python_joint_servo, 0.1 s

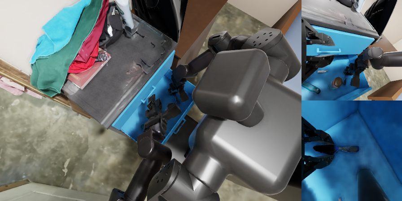R joints -33 -35 92 -65 50 -4 39, 248 -221 -393, 1 0 -100, 49 87 0, 36. L joints -17 55 -74 -145 -21 47 -13, 272 -15 -48, 45 -62 -64, -82 0 -58, 30. Camera 135 201 835, 16 -21 -96, -79 -61 0
right.servo_j([-0.577, -0.606, 1.604, -1.140, 0.876, -0.078, 0.682])
right.gripper.move(0.036)
left.servo_j([-0.288, 0.959, -1.286, -2.525, -0.364, 0.824, -0.228])
left.gripper.move(0.030)

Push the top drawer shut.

right.servo_j([-0.573, -0.595, 1.608, -1.118, 0.875, -0.086, 0.673])
right.gripper.move(0.000)
